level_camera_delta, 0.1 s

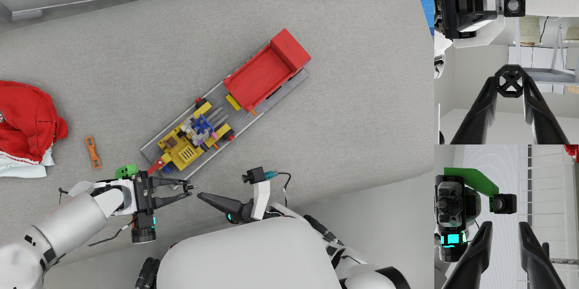R -13 910 -17, -91 -21 36, -26 96 -9, 19. L -56 846 -4, 85 52 12, -16 4 99, 19. Camera 1023, 1 100 9, 100 -1 0

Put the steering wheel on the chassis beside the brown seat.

R500500500500500500501 L497506507501499505481
